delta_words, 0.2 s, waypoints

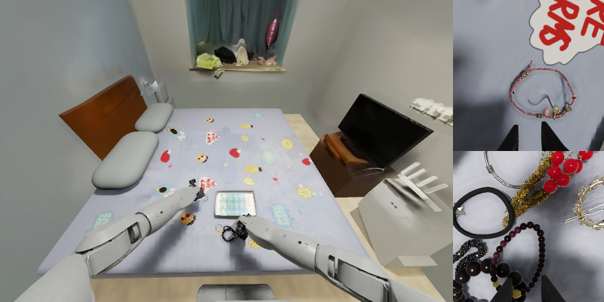R 81 967 257, -5 100 8, 73 9 -67, 21. L -201 922 481, -3 93 37, 93 -11 36, 17. Base. Camera 1021, 0 70 71, 100 0 0

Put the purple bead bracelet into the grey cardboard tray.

R right 4 down 3 near 2 tipaway 0 close 1 L right 0 tipaway 0 open 1 B500500500
